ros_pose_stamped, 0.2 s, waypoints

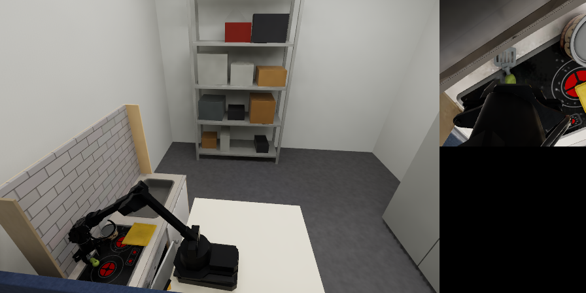R 396 35 35, -1 0 -100, -50 -87 0, 37. Camera -149 466 806, 11 -86 -50, -99 -13 0
pose: {position: {x: 0.3956, y: 0.0347, z: 0.0351}, orientation: {x: -0.966, y: 0.259, z: 0.005, w: 0.000}}
gripper: {position: 0.0367}

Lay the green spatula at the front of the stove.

pose: {position: {x: 0.3965, y: 0.0355, z: 0.0283}, orientation: {x: -0.972, y: 0.233, z: 0.002, w: -0.003}}
gripper: {position: 0.0363}
